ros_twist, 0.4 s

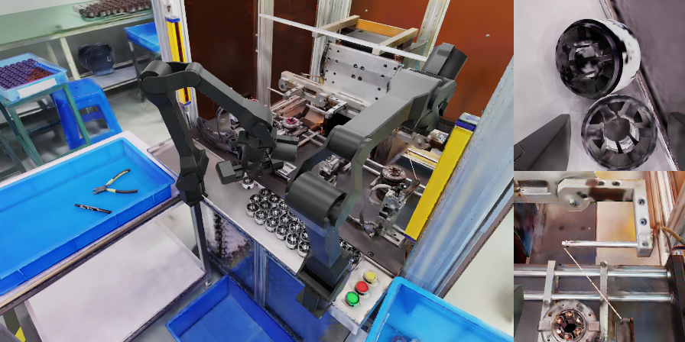R 355 -220 395, 76 2 -65, 2 -100 0, 86. L 146 143 158, 14 34 -93, 93 -38 0, 44. Camera -338 -377 785, 54 54 -65, 71 -71 0

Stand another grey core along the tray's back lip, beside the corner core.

right_twist: {linear: {x: 0.000, y: 0.000, z: 0.000}, angular: {x: 0.00, y: 0.00, z: 0.00}}
right_gripper: {position: 0.086}
left_twist: {linear: {x: 0.001, y: -0.001, z: -0.009}, angular: {x: 0.00, y: 0.00, z: 0.00}}
left_gripper: {position: 0.044}
